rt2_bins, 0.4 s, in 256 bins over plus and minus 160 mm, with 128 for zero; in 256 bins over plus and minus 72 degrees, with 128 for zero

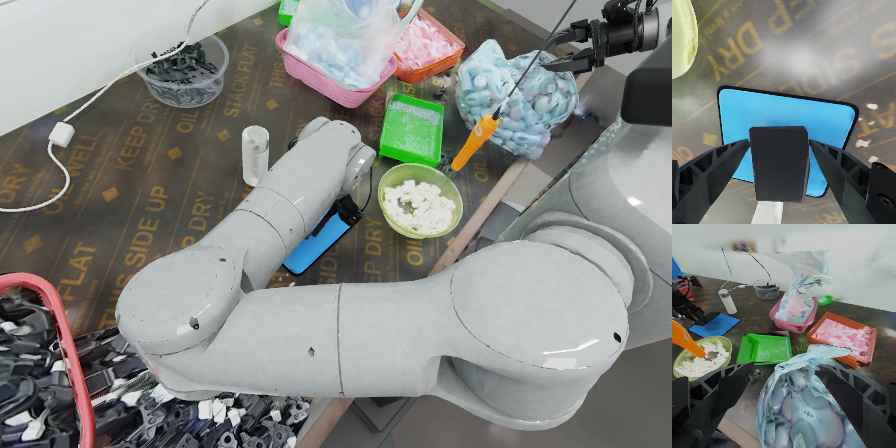R 254 -504 283, 69 42 -59, 51 -86 -2, 79. L 335 68 61, 11 -11 -99, -21 97 -14, 71. Camera 74 405 747, 28 -45 -85, -67 -73 16

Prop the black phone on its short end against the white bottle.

0 128 128 128 128 128 128 0 145 129 145 88 135 179 158
